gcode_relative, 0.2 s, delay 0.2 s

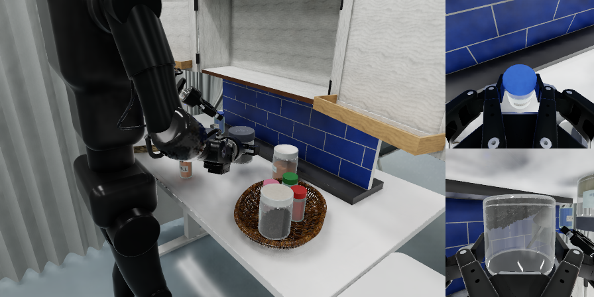R 388 -75 104, 77 55 -31, -58 82 1, 85. L 476 182 126, 72 -33 -61, -41 -91 0, 44. Camera -215 -819 519, 53 75 -41, 82 -58 0

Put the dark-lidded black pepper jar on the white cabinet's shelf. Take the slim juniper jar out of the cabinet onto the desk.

T1 G91 G1 X-0.1 Y0.3 Z0.6 A0.0 B0.0 C0.0 S45.1
T2 G91 G1 X0.2 Y-0.4 Z0.2 A0.0 B0.0 C0.0 S0.0
